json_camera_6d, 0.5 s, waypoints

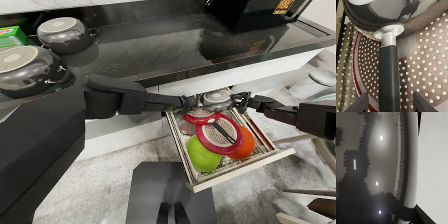R 395 -80 665, -68 -27 68, -25 -79 -56, 45. L 137 -33 671, 61 5 79, 32 90 -30, 43. Base. Camera 323, 0 -50 -87
{"right": {"position": [0.395, -0.080, 0.665], "rotation": [-0.692, 0.552, -0.464, -0.251, -0.788, -0.562], "gripper": 0.045}, "left": {"position": [0.137, -0.033, 0.671], "rotation": [0.723, -0.435, -0.538, 0.318, 0.899, -0.300], "gripper": 0.043}, "base": [0.000, 0.000, 0.000]}

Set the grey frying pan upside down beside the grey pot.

{"right": {"position": [0.397, -0.078, 0.665], "rotation": [-0.691, 0.555, -0.462, -0.260, -0.788, -0.558], "gripper": 0.010}, "left": {"position": [0.146, -0.032, 0.688], "rotation": [0.726, -0.434, -0.534, 0.321, 0.900, -0.295], "gripper": 0.044}, "base": [0.000, 0.000, 0.000]}
